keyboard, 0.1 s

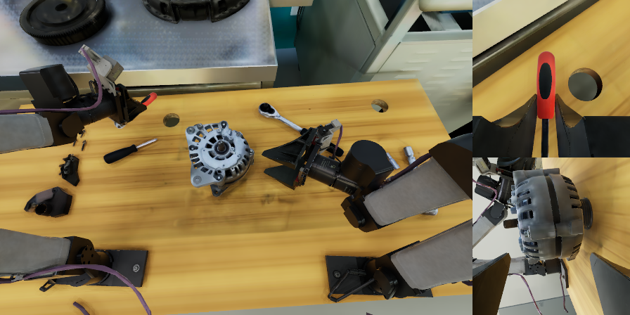R 68 459 192, -84 18 51, 14 98 -10, 86. L -285 469 375, 52 44 73, 82 -1 -57, 18. Camera 541, -2 91 41, 100 3 0

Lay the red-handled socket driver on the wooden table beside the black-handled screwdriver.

L> f9 s1 x18
